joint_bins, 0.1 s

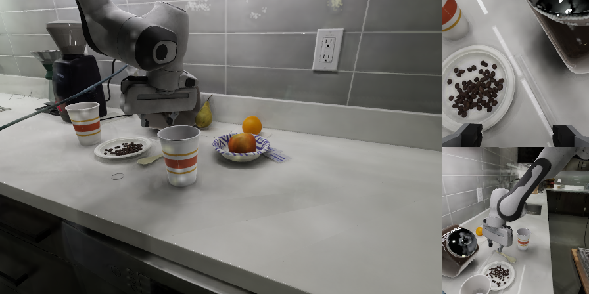R joints -25 28 30 -123 5 149 -20, 573 82 83, 2 28 -96, 89 -45 -11, 61. Camera 52 -349 296, 83 38 -41, 42 -91 0

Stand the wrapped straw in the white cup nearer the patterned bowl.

123 135 131 132 125 127 111 199
